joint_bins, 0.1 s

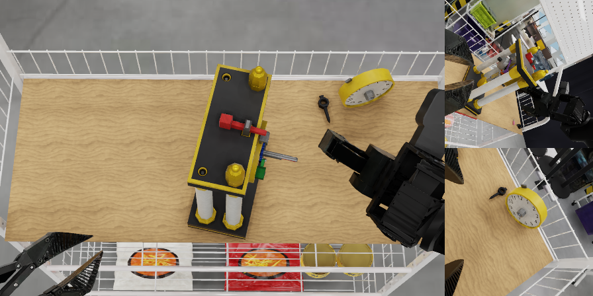R joints -48 -41 67 -91 -119 9 -60, 593 -172 73, 56 3 -83, -36 -89 -27, 94. L joints -66 83 -115 -108 31 -35 6, 423 194 186, 62 -76 -20, -75 -50 -43, 20. Camera 238 30 1025, 35 0 -94, 1 -100 0

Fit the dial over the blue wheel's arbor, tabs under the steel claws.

125 128 133 129 138 134 132 254 128 128 128 128 128 128 128 56
